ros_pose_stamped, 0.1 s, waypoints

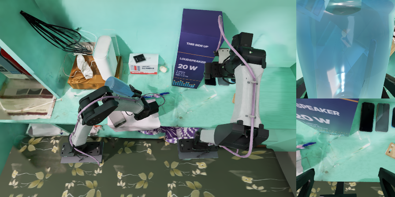R 270 -360 304, 44 -2 -90, -2 -100 1, 90. L 298 74 121, 88 45 -12, -43 70 -57, 72. Camera -156 -25 875, 47 -3 -88, -3 -100 1
right_pose: {position: {x: 0.2703, y: -0.3597, z: 0.3040}, orientation: {x: 0.974, y: -0.009, z: 0.225, w: 0.007}}
right_gripper: {position: 0.0896}
left_pose: {position: {x: 0.2980, y: 0.0735, z: 0.1212}, orientation: {x: -0.384, y: 0.642, z: -0.045, w: 0.662}}
left_gripper: {position: 0.0723}

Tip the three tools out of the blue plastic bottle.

right_pose: {position: {x: 0.2703, y: -0.3596, z: 0.3041}, orientation: {x: 0.974, y: -0.009, z: 0.225, w: 0.006}}
left_pose: {position: {x: 0.2973, y: 0.0761, z: 0.1215}, orientation: {x: -0.376, y: 0.644, z: -0.039, w: 0.665}}
left_gripper: {position: 0.0598}
